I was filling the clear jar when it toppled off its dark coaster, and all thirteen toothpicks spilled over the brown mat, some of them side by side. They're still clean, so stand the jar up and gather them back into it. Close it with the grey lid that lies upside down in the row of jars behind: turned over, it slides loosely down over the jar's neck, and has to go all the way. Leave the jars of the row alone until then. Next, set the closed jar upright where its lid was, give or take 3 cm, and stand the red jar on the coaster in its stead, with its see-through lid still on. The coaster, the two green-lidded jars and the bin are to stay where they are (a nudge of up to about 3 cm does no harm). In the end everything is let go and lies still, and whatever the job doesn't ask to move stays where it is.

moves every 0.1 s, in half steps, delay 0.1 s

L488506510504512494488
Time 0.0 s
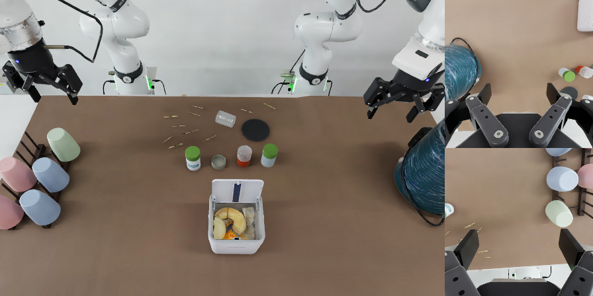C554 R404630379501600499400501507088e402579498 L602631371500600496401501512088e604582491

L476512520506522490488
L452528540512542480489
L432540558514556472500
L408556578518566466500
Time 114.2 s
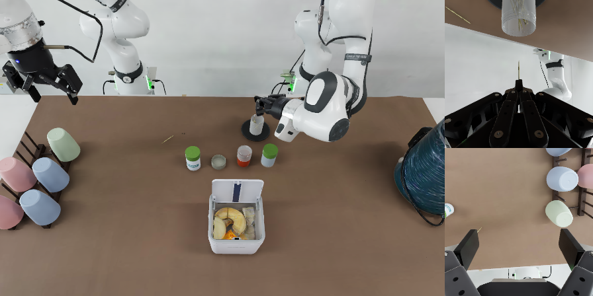C554 R404630379501600499400501507088e402579498 L534683442448543574418500442001e597585484

hold
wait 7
L502516494
L506532490
L510558484
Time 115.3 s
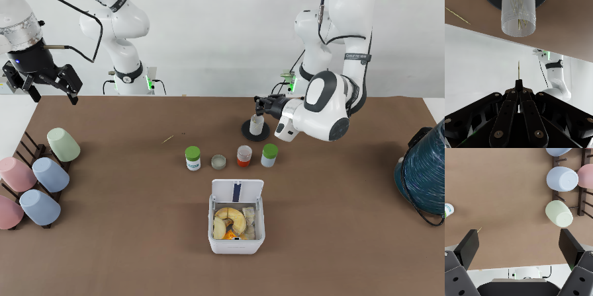C554 R404630379501600499400501507088e402579498 L534684441448543573419500442001e596586483

L514580480
L518588480
L520588480
L518566484502504504499
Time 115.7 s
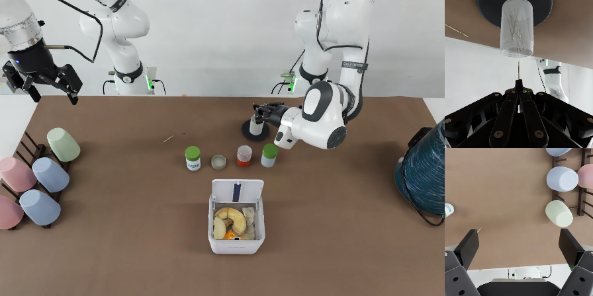C554 R404630379501600499400501507088e402579498 L534695440447544573419501441001e595589479

L516542484500506504499
L514522486500506504514
L514510486498504504511
L512496488496506504510
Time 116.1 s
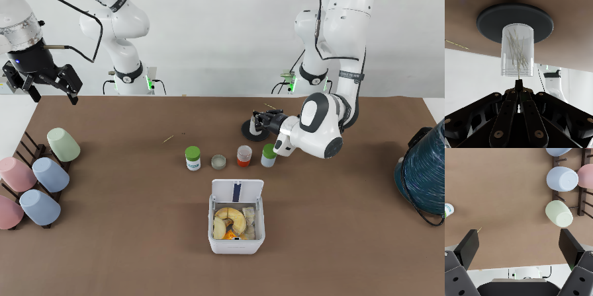C554 R404630379501600499400501507088e402579498 L534700439447542573419502441014e594591475

L510484488494508504500
L496474488482520504509
L482464492470532504509
L452466494454550504509
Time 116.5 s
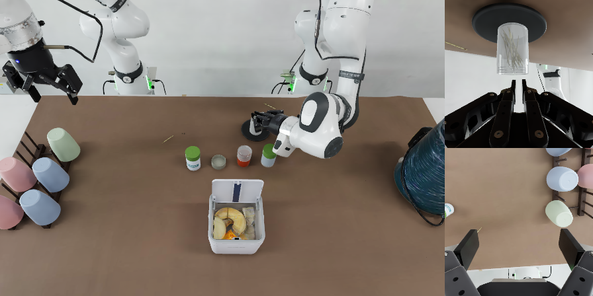C554 R404630379501600499400501507088e402579498 L533697437449545573417497444020e593591476

L426474494442562502500
L398488489434570502500
L378500483432572502500
L366512477432572504500
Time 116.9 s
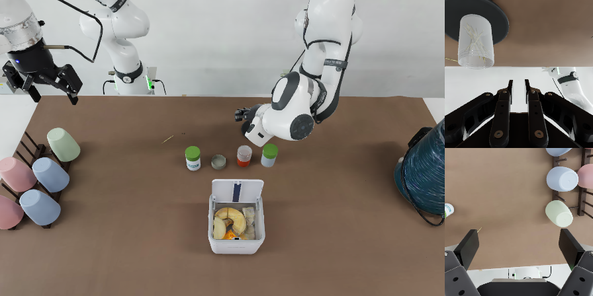C554 R404630379501600499400501507088e402579498 L519694437467563570406485469021e589589480

L358520471434570504500
L360528465440568504500
L360536459444566502500
L358548453442566502500
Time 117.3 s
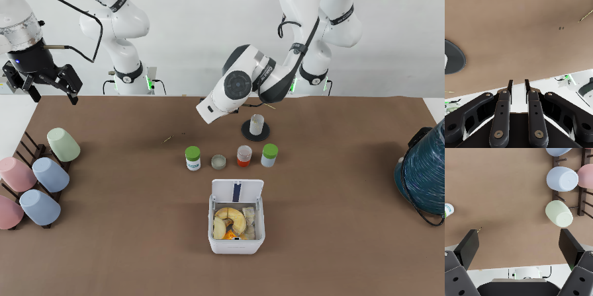C554 R404630379501600499400501507088e402579498 L496695437486585551402479507021e580590483

L354554449440568502500
L360560451438570502500
L366560453438570502500
L390566455446562500500
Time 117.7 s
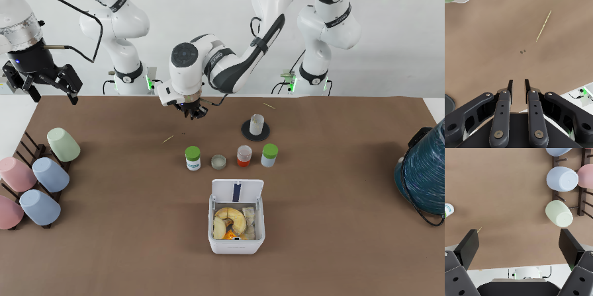C554 R404630379501600499400501507088e402579498 L473701434497597524411486544021e568596483

L410572456454554500500
L448566456470536498500
L476560456482522496500
L498544454488514496500
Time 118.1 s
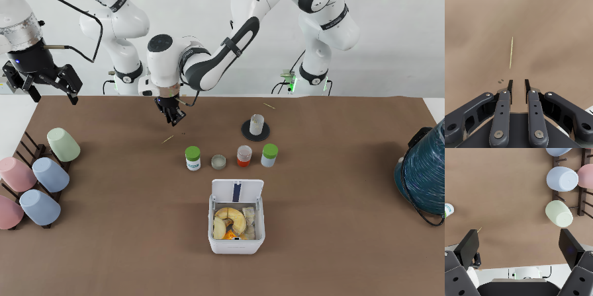C554 R404630379501600499400501507088e402579498 L458712434498600504424496565021e559602483

L506532456490510496500
L508524462492508496500
L508520468494508494500
L508520470494508494500
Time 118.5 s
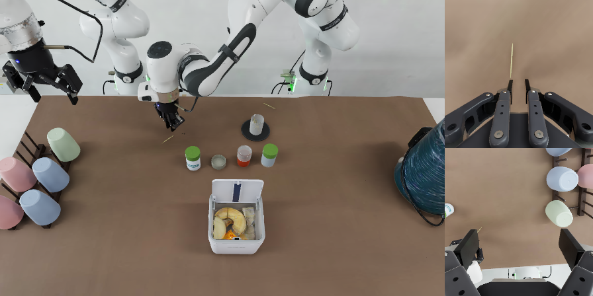C554 R404630379501600499400501507088e402579498 L458715432498600503424496565021e558604482

L508522470494508494500
L506522468492508496500
L506522468492508496500
L506520470492508496500
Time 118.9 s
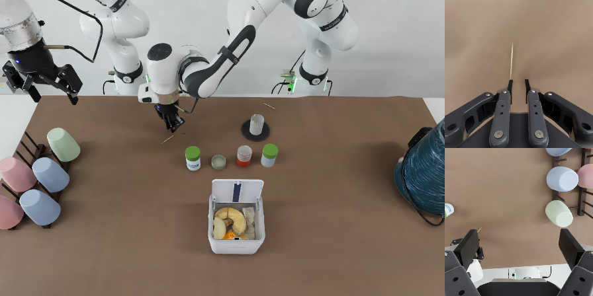C554 R404630379501600499400501507088e402579498 L457717432498600503424496565021e557605481

L508518470494508494500
L510516472494508494500
L508512472494508494500
L508510470494508494500
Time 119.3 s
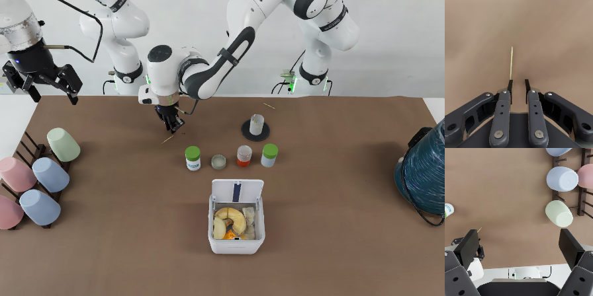C554 R404630379501600499400501507088e402579498 L457718432498600503424496565021e557606481

L508510470494508494500
L508510470494508494500
L506510476494506496500
L504506486496504496500
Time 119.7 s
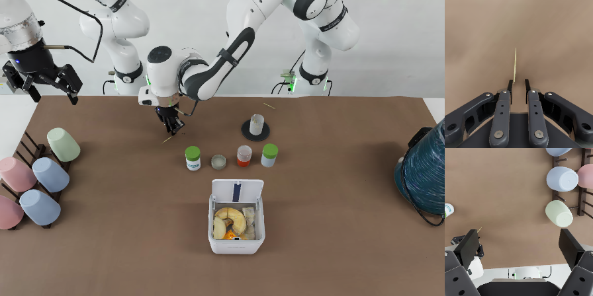C554 R404630379501600499400501507088e402579498 L458719429499600501426499567021e556606481

L502502494
hold
hold
L504498502
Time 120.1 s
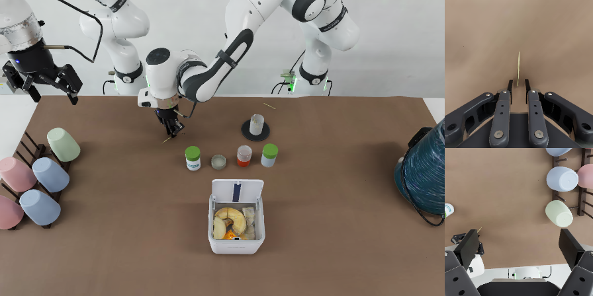C554 R404630379501600499400501507088e402579498 L458719428500600500427500568021e556607480

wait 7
L504504502
L504506502
L502510502
L500510500
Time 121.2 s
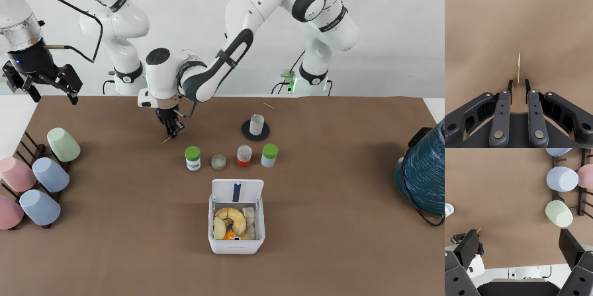C554 R404630379501600499400501507088e402579498 L459720428501600500427500568021e556607480

L500512500
L498514498
L496516498
L494518496
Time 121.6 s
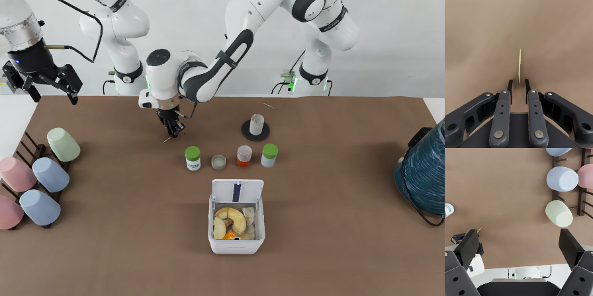C554 R404630379501600499400501507088e402579498 L459721428501600500427501568021e556607480

L492516496
L492518496
L492520496
L492520496
L492522496500500504479
L492522496500500504479
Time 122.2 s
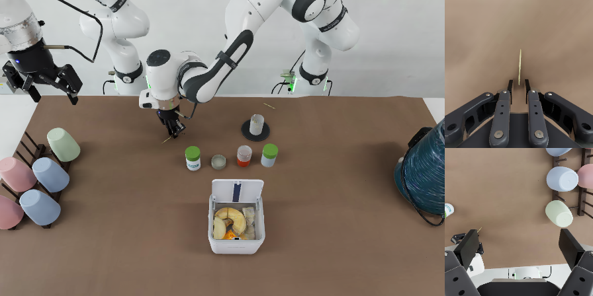C554 R404630379501600499400501507088e402579498 L459721428501600500427501568021e556607480

L492512496500500504480
L496502496
L498476498504496502500
L502448498508492502500
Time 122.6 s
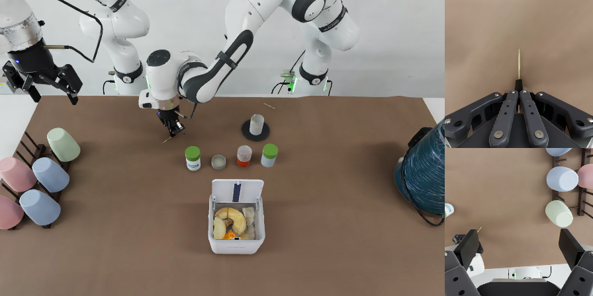C554 R404630379501600499400501507088e402579498 L459721428501600500427501568001e556607480

L524412504524476500500
L542382510542458500499
L576372516554444502499
L598374520562438502499
